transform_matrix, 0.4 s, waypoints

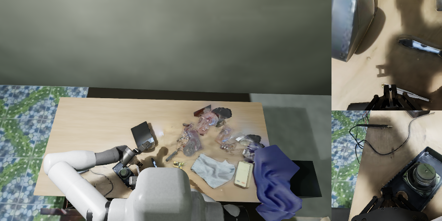R 141 221 32, -8 84 -53, 100 9 0, 0. L 275 171 50, 8 -14 -99, -66 -75 6, 4. Camera 25 1 1352, 43 1 -91, 3 -100 0
right matrix: -0.051 0.996 -0.078 0.141 0.531 0.093 0.842 0.221 0.846 0.001 -0.533 0.032; gripper: 0.000
left matrix: 0.748 -0.659 0.077 0.275 -0.646 -0.750 -0.144 0.171 0.153 0.058 -0.986 0.050; gripper: 0.004

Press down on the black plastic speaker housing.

right matrix: -0.049 0.996 -0.078 0.140 0.543 0.092 0.835 0.218 0.839 -0.002 -0.545 0.027
left matrix: 0.836 -0.521 0.170 0.261 -0.472 -0.843 -0.258 0.217 0.278 0.136 -0.951 0.057
